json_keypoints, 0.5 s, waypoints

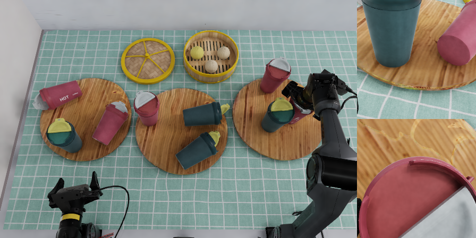R 426 -403 129, 22 -23 -95, -68 -73 2, 99. L 164 332 104, 90 15 -40, 20 -98 7, 100. Camera 6 1 969, 39 2 -92, 2 -100 -1
{"right": {"points": [399.5, -375.2, 242.5, 466.7, -359.5, 127.8, 385.4, -446.1, 129.8]}, "left": {"points": [55.0, 313.6, 152.1, 175.3, 273.4, 108.4, 151.9, 390.7, 100.4]}}

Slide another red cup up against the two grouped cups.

{"right": {"points": [394.7, -367.6, 301.9, 463.5, -347.1, 188.6, 387.8, -440.0, 189.2]}, "left": {"points": [55.1, 313.6, 152.2, 175.4, 273.3, 108.7, 152.0, 390.5, 100.5]}}
